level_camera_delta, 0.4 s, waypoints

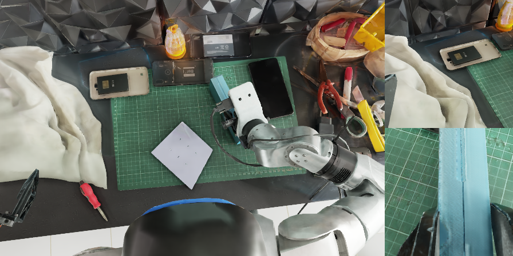R 88 628 188, -29 71 64, 91 1 41, 27. L -289 460 36, 24 29 93, 97 -2 -24, 82. Camera 685, 0 98 22, 100 0 0

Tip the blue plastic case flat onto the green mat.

R500481497499500499473
